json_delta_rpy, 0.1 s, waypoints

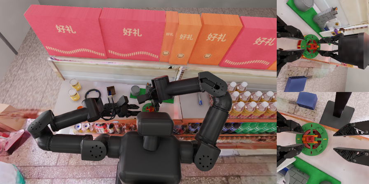R 348 -40 56, 0 -3 -100, 92 39 -1, 32. L 308 75 79, 33 -74 -58, -92 -40 -1, 29. Camera -167 46 1088, 53 3 -85, 8 -100 1

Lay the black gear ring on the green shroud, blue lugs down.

{"right": {"position": {"x": 0.8, "y": 0.7, "z": 11.4}, "rotation": {"roll": 0.0, "pitch": -0.5, "yaw": -0.1}, "grip": 0.32}, "left": {"position": {"x": 5.2, "y": 12.5, "z": 19.0}, "rotation": {"roll": -0.5, "pitch": 0.2, "yaw": 0.8}, "grip": 0.26}}
